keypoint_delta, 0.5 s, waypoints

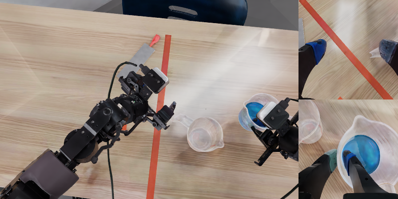R 255 634 141, -43 76 50, 67 -10 73, 6. L 32 635 223, 58 65 50, 67 -2 -74, 77. Camera 763, 0 95 31, 100 0 0

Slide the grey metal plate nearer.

R500500501504499502495500494 L478508538504488532459499516
